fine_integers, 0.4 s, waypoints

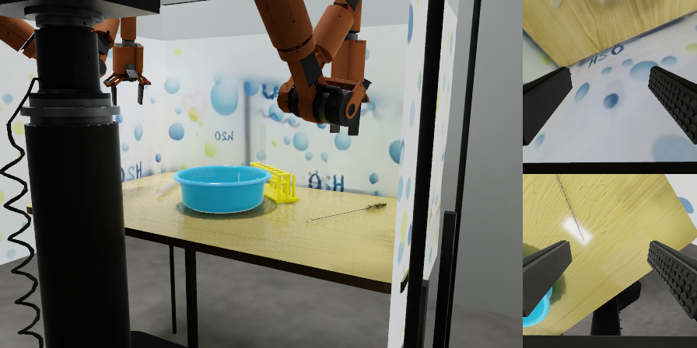R 368 -391 220, -3 1 -100, -70 -71 2, 73. L 490 353 267, 22 30 -93, -89 46 -6, 73. Camera -532 -668 308, 87 46 -19, 47 -88 0
36806,-39105,22027,29013,-11960,-546,7260,49038,35341,26698,-14605,23683,2056,7260

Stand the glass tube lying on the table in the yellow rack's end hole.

36762,-39413,22082,29006,-11977,-543,7260,49682,33017,16809,-9746,24183,3128,7260
